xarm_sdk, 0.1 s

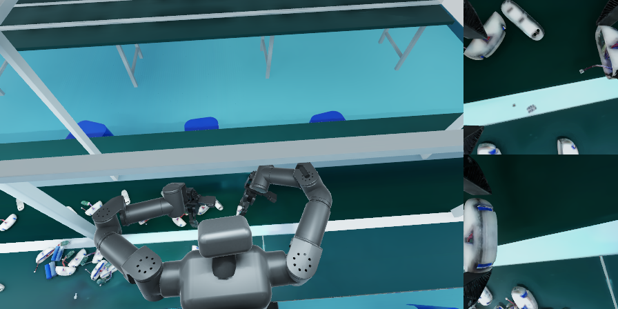R 346 -69 64, -37 43 -82, -86 19 48, 96. L 339 123 88, -12 -20 -97, -97 21 8, 108. Camera -124 -33 1388, 54 -2 -84, -6 -100 -2
right.set_servo_cartesian([345.7, -69.4, 63.8, 149.7, 17.4, -112.4])
right.set_gripper_position(755)
left.set_servo_cartesian([338.9, 122.7, 88.1, 175.5, -12.9, -101.2])
left.set_gripper_position(850)

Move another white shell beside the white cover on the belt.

right.set_servo_cartesian([349.8, -64.7, 65.8, 147.1, 13.5, -125.1])
right.set_gripper_position(638)
left.set_servo_cartesian([358.3, 92.2, 88.9, 178.7, -13.7, -93.5])
